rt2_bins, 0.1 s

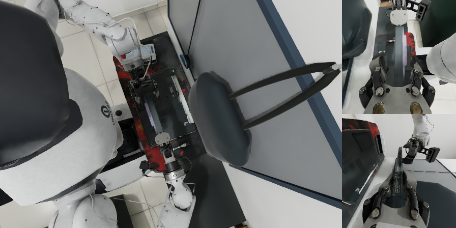R 241 -92 225, 0 100 -1, 0 1 100, 22. L 242 41 253, 3 -84 -54, -100 -1 -5, 62. Camera 266 -138 967, 6 15 -99, 94 -35 0

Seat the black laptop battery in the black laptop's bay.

0 128 128 128 128 128 128 255 128 124 128 130 129 129 120
